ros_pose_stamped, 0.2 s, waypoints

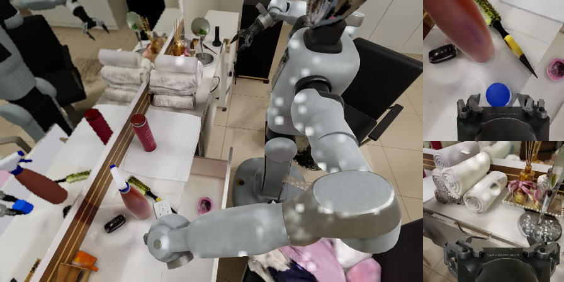R 295 -445 467, 71 34 -61, 41 -91 -2, 102. L 424 556 350, 34 -18 -92, -81 -55 -19, 72. Camera 225 691 1111, 10 -58 -81, -99 -17 0
right_pose: {position: {x: 0.2953, y: -0.4449, z: 0.4668}, orientation: {x: -0.879, y: -0.185, z: -0.427, w: 0.102}}
right_gripper: {position: 0.1018}
left_pose: {position: {x: 0.4236, y: 0.5556, z: 0.3505}, orientation: {x: -0.858, y: 0.473, z: -0.198, w: 0.004}}
left_gripper: {position: 0.0718}

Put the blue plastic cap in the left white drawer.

left_gripper: {position: 0.0675}
